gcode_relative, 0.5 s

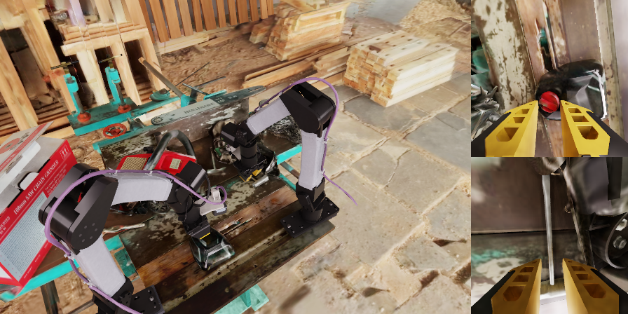R 261 -248 15, 11 -16 -98, 10 -98 17, 25. L 112 19 55, -3 -35 -94, -99 12 -1, 26. Camera -432 224 837, 65 -38 -66, -51 -86 0

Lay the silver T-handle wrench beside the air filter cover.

T1 G91 G1 X-0.7 Y-1.1 Z5.7 A-0.1 B-1.2 C0.0 S0.0
T2 G91 G1 X-0.7 Y0.0 Z-1.1 A0.3 B0.5 C0.0 S42.1
